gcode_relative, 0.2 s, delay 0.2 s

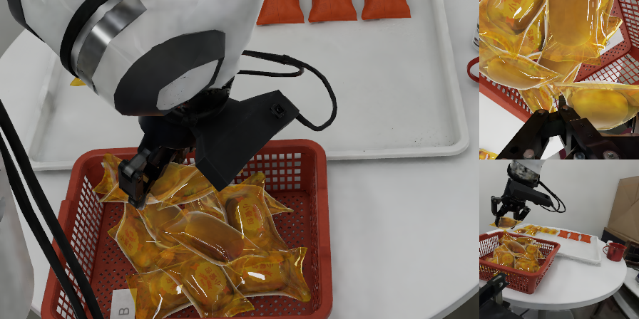R 399 77 169, -7 37 -93, -91 37 22, 49. Camera -97 -209 855, 61 21 -76, 19 -97 -12

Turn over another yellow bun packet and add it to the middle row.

G91 G1 X2.2 Y-0.8 Z1.3 A-0.6 B-0.1 C0.1 S9.5
